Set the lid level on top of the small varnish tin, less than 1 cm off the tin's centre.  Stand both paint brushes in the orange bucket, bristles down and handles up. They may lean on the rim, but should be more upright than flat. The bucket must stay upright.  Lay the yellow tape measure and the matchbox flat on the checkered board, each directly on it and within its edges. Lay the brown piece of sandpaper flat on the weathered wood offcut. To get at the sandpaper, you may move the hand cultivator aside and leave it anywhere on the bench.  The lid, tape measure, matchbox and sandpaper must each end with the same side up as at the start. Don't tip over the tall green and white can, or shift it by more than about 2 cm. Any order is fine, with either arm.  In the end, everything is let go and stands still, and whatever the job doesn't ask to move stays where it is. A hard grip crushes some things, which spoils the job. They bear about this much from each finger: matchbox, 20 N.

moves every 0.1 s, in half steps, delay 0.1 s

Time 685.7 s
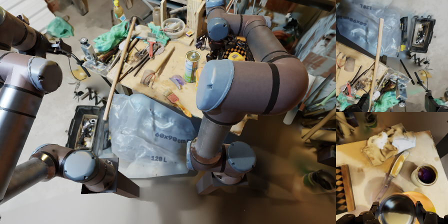C562 R560694407518597484433500426061 L393637383496589546400499494088

R499550305500522500490
R498544353500516500490
R498532404500510500490
R498520444500506500490
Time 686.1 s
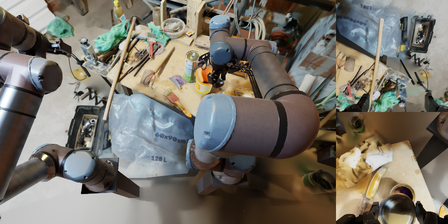C562 R560699388517597483428500431061 L393637383496589546400499494088

R497512472
R499508486
R497506494
R498504496
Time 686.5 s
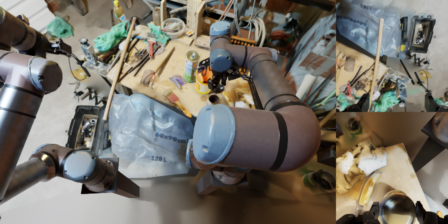C562 R560700386517597483427500431061 L393637383496589546400499494088

R498504498
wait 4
R500510500
R500520502
R500530500
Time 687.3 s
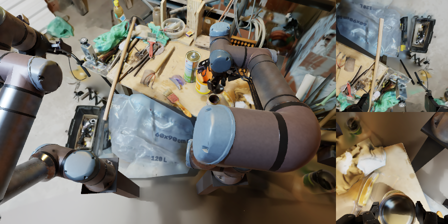C562 R559701386517597483427500432061 L393637383496589546400499494088

R500536500
R500540500
R500542500
R500544500
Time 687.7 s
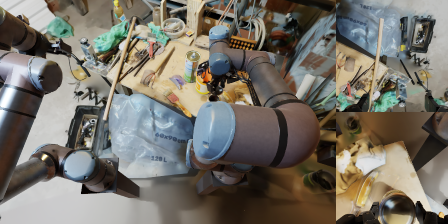C562 R559706386517597483427500432061 L393637383496589546400499494088

R500544500
R500544500
R500542500
R500532500
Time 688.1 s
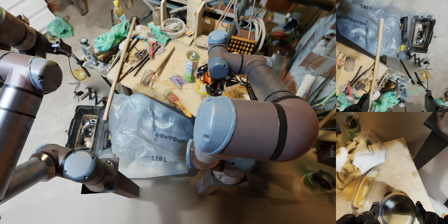C562 R559710386517597483427500432061 L393637383496589546400499494088

R500530500
R500528500
R500528500
R500526500
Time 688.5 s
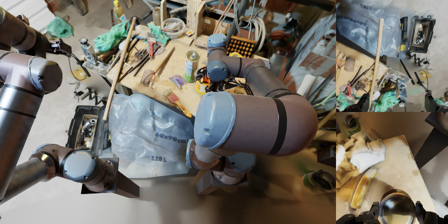C562 R559714386517597483427500432061 L393637383496589546400499494088

R500526500
R500524500
R500522500
R500520500
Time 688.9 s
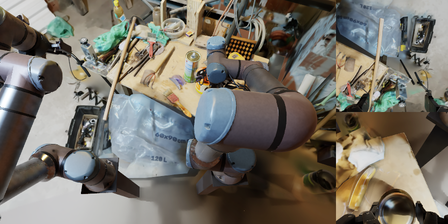C562 R559717386517597483427500432061 L393637383496589546400499494088

R500518500
R502516500
R502516500
R502514500
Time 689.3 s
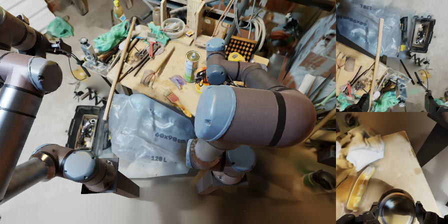C562 R559719386517597483427500432061 L393637383496589546400499494088

R502514500
R502510500
R502510500
R502508500
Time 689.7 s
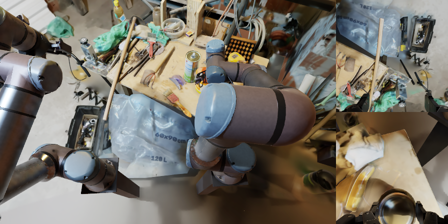C562 R559721386517597483427500431061 L393637383496589546400499494088

R500508500
R500508500
R500508500
R502508500
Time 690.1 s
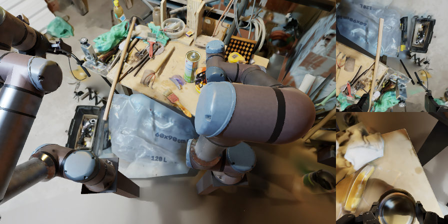C562 R559722386517597483427500431061 L393637383496589546400499494088

R502508500
R502508500
R502510500
R500510500
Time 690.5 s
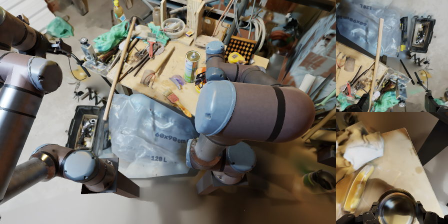C562 R559722386517597483427500432061 L393637383496589546400499494088

R500508500
R500506500
hold
hold
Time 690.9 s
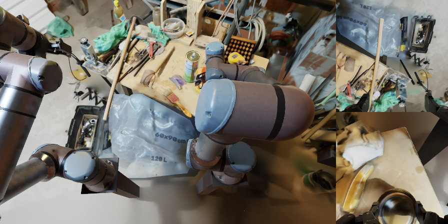C562 R559723386517597483427500432061 L393637383496589546400499494088

hold
hold
R502500500500500502514
R502500500500500502514
R502500500500500502514
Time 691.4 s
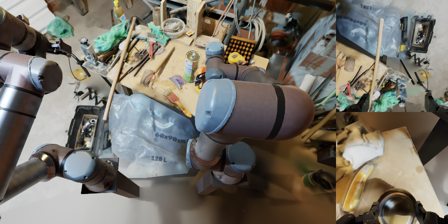C562 R559723386516597483427500431061 L393637383496589546400499494088

R502500500500500500514
R500500500500500500513
hold
hold
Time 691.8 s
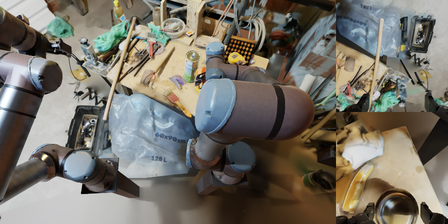C562 R559723386516597483427500431075 L393637383496589546400499494088

hold
R486484499500496502500
R447442498500484504500
R400386486499468506500
R360332469499454510500
R343308446499448510500
R376344449499458508500
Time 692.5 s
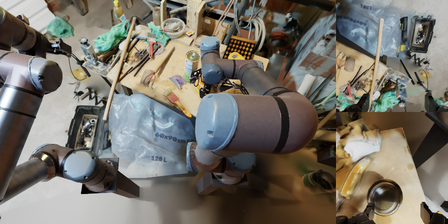C562 R545707383516598485439497421075 L393637383496589546400499494088

R402372448499466506500
R440418464500478504500
R465450478500486504500
R481470488500492502500
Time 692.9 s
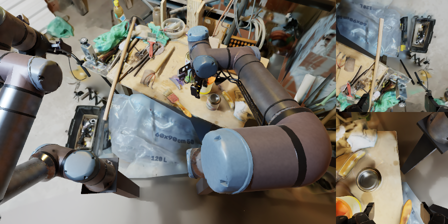C562 R536696378515598486449496414075 L393637383496589546400499494088

R491484495
R496490496
R498494498
R498496500
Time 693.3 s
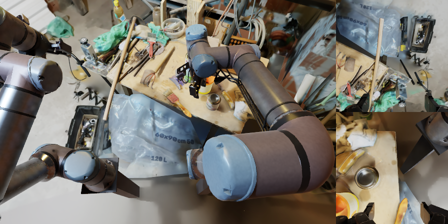C562 R535694377515598486450495414075 L393637383496589546400499494088

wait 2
R498500504
R494500517500492502500
R485500534498482504500
R476500557499468506500
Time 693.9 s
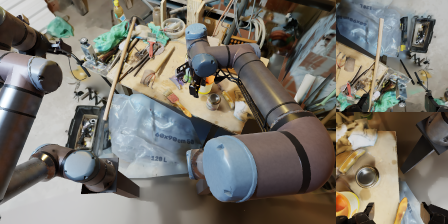C562 R534694379515598487453495412075 L393637383496589546400499494088

R464502582499456510500
R451504604497442512500
R439510625498430514500
R427516643498420514500
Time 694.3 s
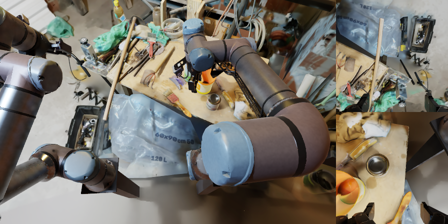C562 R530694388513598489469493405075 L393637383496589546400499494088

R414524656498412516500
R403534665498406516500
R393546670498400516500
R385558671500396516500
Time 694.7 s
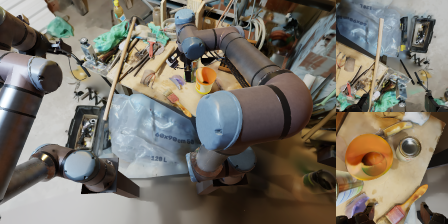C562 R518697410509599492512491401075 L393637383496589546400499494088

R379570670500394516500
R377578664501394514500
R376586656501396514500
R377592644501400512500
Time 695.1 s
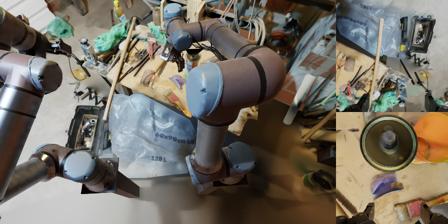C562 R503705430506600496554494416075 L393637383496589546400499494088

R381596629503406512500
R387594615503414510500
R398590597503422510500
R412582582503434508500
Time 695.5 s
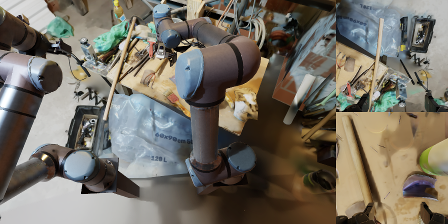C562 R489715444502600499581498441075 L393637383496589546400499494088

R428570564503446506500
R449554546502460504500
R467536528500474502500
R482524516500486500500
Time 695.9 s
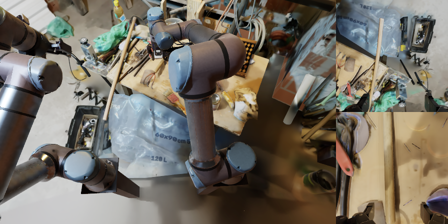C562 R482722450500600500590500457075 L393637383496589546400499494088

R491514507500494500500
R496510504
R498508502
R500506502
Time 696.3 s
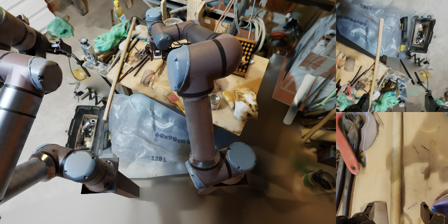C562 R481723451500600500591500459075 L393637383496589546400499494088

R500506500
hold
hold
hold
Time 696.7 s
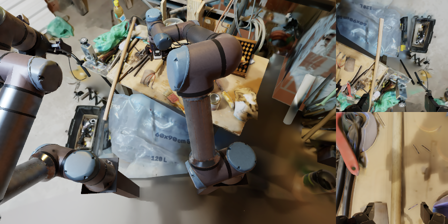C562 R481723451500600500591500459075 L393637383496589546400499494088

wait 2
R500510500500500500470
R500518500500502500470
R500518502500502500470
R500524502
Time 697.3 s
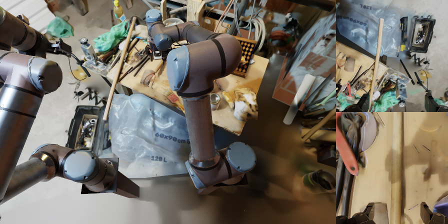C562 R481725451500600500591500458056 L393637383496589546400499494088

R500526502500502500482
R500526502
R500526502
R500524502
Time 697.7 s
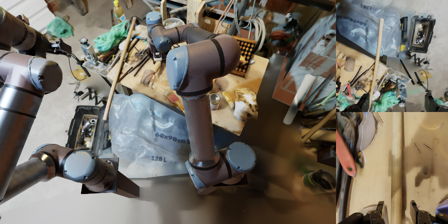C562 R481728451500600500591500458045 L393637383496589546400499494088

R500524502
R500522500
R500520500
R500518500
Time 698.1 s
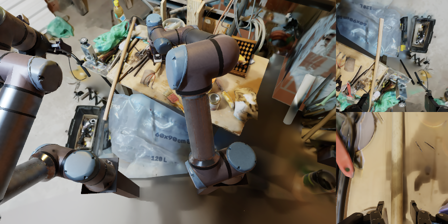C562 R481731451500600500591500457045 L393637383496589546400499494088

R500516500
R500514500
R500514500
R500512500
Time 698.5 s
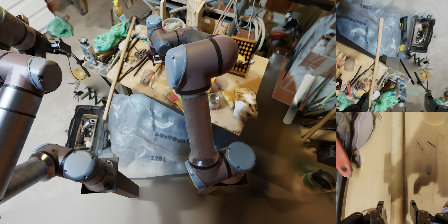C562 R481732451500600500590500457045 L393637383496589546400499494088

R500510502
R498510502
R498508502
R500508500
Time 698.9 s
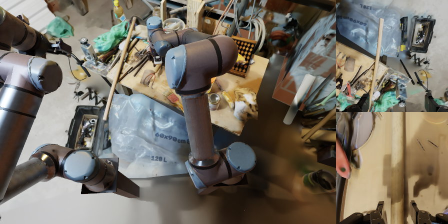C562 R481734451500600500590500457045 L393637383496589546400499494088

R500508500
R500508500
R500508500
R500508500
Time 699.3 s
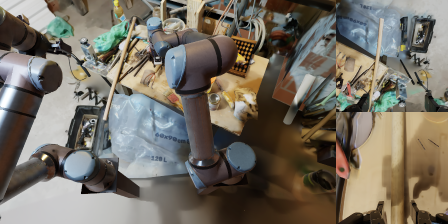C562 R481735451500600500590500457045 L393637383496589546400499494088

R500508500
R500508500
R500508500
R500506500
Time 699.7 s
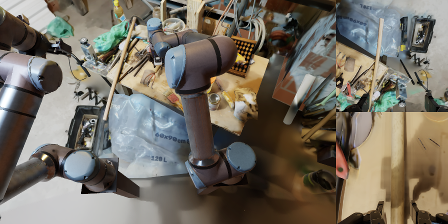C562 R481735451500600500590500457045 L393637383496589546400499494088

R500504502
R500504502
R500502502
hold
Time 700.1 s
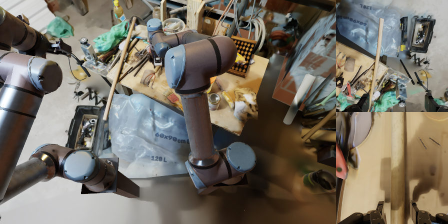C562 R481736451500600500590500457045 L393637383496589546400499494088

R500500502500500500460
R500498502500500500460
R500498502500500500460
R500498500
